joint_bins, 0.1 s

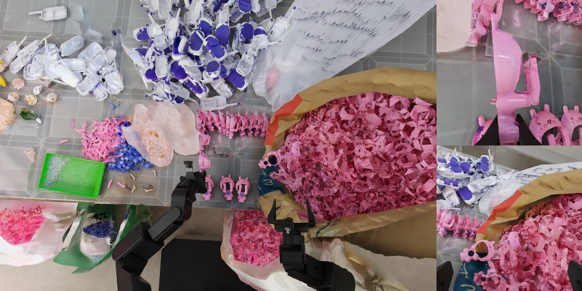R joints -32 38 28 -135 -10 -27 80, 429 -228 339, 96 -1 -28, 8 -96 28, 99. L joints 35 -19 -45 95 56 46 -55, 521 75 85, 55 -36 -75, -4 -91 41, 13. Camera 449 9 1509, 13 1 -99, 5 -100 0

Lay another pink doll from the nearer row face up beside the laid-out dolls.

128 128 128 128 128 128 128 252 121 127 138 134 137 130 128 19
